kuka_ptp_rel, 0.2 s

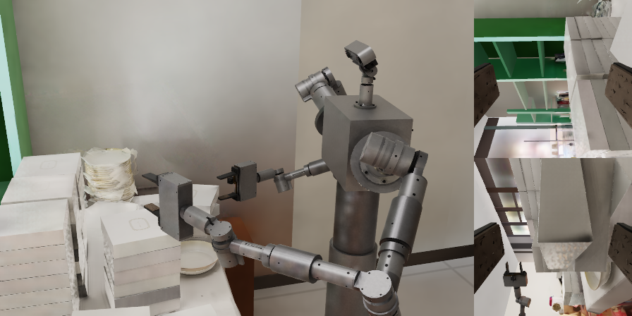R joints 63 -104 -72 -90 130 56 -29, 438 -401 156, 85 53 0, 0 1 -100, 78. L joints 65 56 -61 -97 13 -13 18, 664 230 424, 59 -81 0, 1 1 -100, 78. Torso joints 227. Base. Camera 553 1540 990, -8 -94 -34, -100 9 0

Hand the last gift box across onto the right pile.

R: PTP_REL {A1 -1.57, A2 0.20, A3 0.22, A4 -2.38, A5 0.08, A6 -0.05, A7 1.23}
R: GRIP(77.9)
L: GRIP(77.8)
